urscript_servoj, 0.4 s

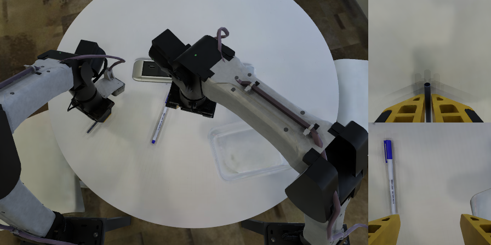R joints 45 121 111 -74 4 57, 313 -12 127, 11 3 -99, -21 -98 -6, 56. L joints -11 111 73 -56 0 22, 320 248 23, -7 2 -100, -54 -84 3, 4. Camera 71 -8 725, 31 2 -95, 3 -100 -1
servoj([0.7769, 2.1085, 1.9354, -1.2973, 0.0625, 0.9957]) # right
rq_move(104) # right
servoj([-0.1970, 1.9337, 1.2658, -0.9753, 0.0085, 0.3771]) # left
rq_move(243) # left

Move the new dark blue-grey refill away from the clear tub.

servoj([0.8224, 2.2874, 2.1627, -1.3523, 0.0219, 1.0857]) # right
rq_move(110) # right
servoj([-0.1765, 1.9094, 1.2315, -0.9174, 0.0072, 0.4368]) # left
rq_move(255) # left
